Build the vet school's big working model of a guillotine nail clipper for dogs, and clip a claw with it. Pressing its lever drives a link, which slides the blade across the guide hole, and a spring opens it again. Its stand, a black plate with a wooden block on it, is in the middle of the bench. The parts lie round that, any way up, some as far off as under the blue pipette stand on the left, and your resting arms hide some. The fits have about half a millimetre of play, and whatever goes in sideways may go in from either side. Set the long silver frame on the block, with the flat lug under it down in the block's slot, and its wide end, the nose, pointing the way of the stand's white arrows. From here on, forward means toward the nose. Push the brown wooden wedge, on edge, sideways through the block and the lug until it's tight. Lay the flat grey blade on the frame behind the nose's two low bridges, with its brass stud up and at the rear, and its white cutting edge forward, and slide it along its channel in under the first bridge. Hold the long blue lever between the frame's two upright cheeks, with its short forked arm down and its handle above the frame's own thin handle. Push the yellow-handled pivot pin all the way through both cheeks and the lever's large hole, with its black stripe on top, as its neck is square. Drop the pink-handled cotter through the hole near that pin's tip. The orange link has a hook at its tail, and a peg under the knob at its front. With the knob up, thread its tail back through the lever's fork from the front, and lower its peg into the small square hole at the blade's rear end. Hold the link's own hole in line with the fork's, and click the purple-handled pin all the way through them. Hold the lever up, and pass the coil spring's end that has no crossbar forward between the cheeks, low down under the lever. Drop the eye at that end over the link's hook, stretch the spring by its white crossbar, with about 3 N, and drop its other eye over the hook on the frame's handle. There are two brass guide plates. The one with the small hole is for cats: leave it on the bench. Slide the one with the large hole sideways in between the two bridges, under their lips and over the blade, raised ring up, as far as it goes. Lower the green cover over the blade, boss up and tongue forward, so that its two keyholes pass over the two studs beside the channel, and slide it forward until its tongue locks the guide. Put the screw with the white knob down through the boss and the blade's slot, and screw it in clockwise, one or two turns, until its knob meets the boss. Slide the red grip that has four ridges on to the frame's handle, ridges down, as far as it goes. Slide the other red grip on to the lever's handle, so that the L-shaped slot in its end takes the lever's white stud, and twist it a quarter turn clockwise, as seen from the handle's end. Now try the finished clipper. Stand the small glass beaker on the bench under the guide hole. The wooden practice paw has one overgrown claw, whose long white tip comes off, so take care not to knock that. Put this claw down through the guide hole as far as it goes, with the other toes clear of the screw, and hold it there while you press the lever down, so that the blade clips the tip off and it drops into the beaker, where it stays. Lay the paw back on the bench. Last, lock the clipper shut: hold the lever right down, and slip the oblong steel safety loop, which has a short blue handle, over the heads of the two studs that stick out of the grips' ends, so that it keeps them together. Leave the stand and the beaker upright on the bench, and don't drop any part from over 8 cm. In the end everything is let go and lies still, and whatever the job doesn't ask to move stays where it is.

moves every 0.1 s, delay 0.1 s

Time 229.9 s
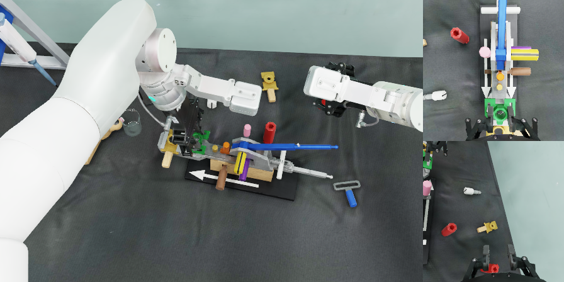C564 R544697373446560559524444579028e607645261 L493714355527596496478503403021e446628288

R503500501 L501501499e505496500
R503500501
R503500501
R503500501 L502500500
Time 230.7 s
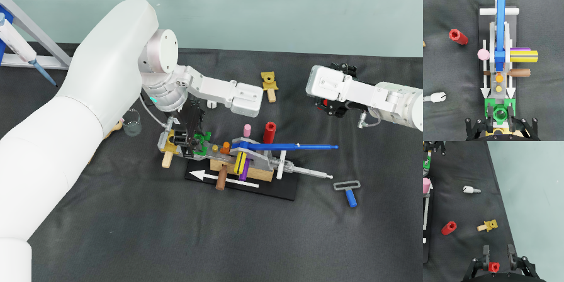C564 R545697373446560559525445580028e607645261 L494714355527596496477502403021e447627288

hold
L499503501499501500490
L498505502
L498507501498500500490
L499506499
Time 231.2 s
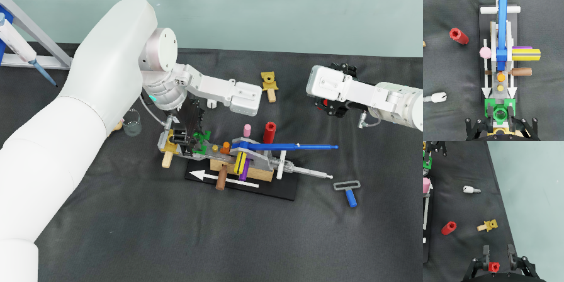C564 R545697373446560559525445580028e607645261 L493715356527596495477502403021e448629288

L500507499
L500506499
L500504499
L500502499
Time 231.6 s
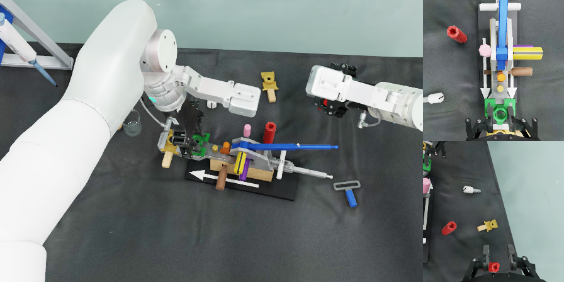C564 R545697373446560559525445580028e607645261 L493717356527596494477501403021e450631288

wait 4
L499502499
L499502500
L500502500
L500502500
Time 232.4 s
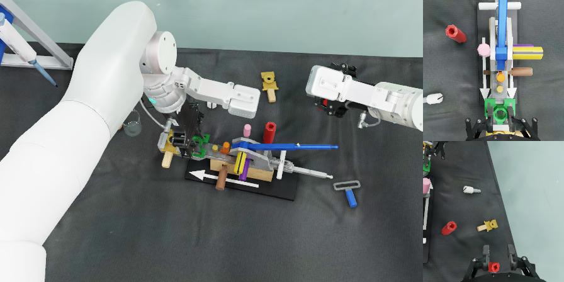C564 R545697373446560559525445580028e607645261 L493718356527596494477501403021e450631288

L501502499
L500502500
L500502500
L500502500
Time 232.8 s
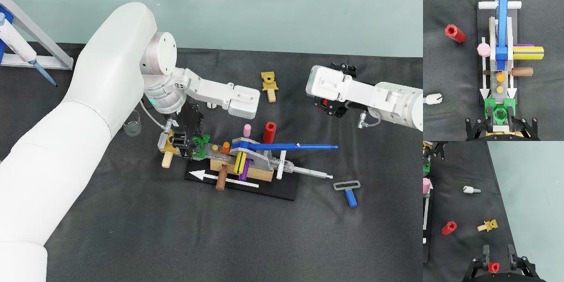C564 R545697373446560559525445580028e607645261 L493718356527596494477500403021e450632288

L500503500
L500503500
L500502500
L500502500
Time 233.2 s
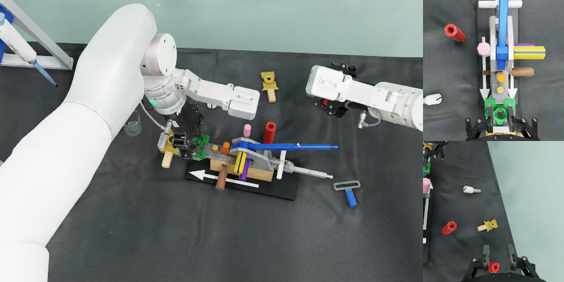C564 R545697373446560559525445580028e607645261 L493719356527596494477500403021e450632288

hold
hold
hold
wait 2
L500500499500500501508
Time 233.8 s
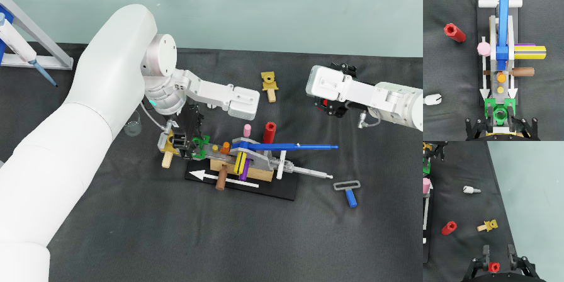C564 R545697373446560559525445580028e607645261 L493719356527596494477500403021e450633288

hold
L499500500
hold
L498500500
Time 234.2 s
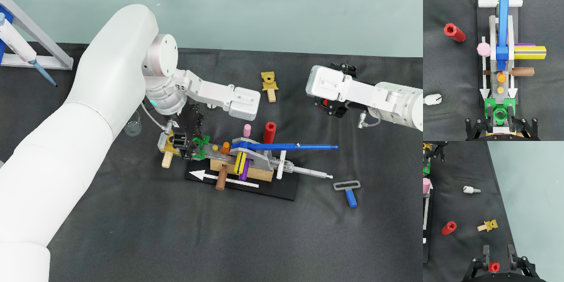C564 R545697373446560559525445580028e607645261 L493719356527596494477500403021e450632288

L497500500
L496500500
L496500500
L496500501
L496500501
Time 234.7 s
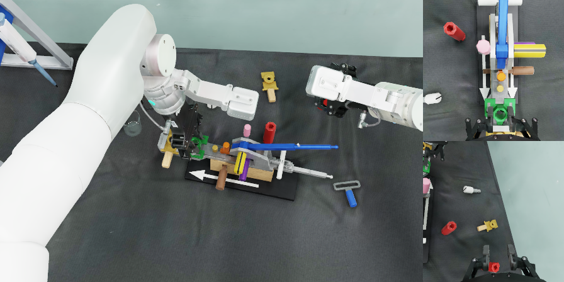C564 R545697373446560559525445580028e607645261 L492719356527596494477500403021e450632288

L496500501
L496500500
L496500501
L496500501
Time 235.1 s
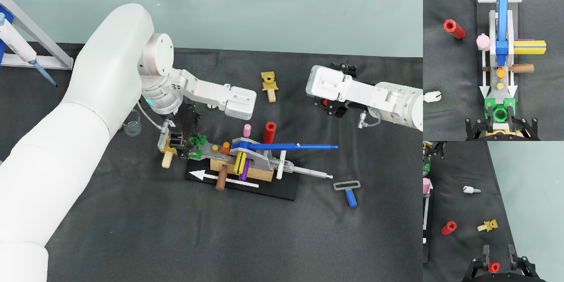C564 R545697373446560559525445580028e607645261 L491719356527596494477500403021e450632288

L497500501
L497500500
L497500500
L497500500
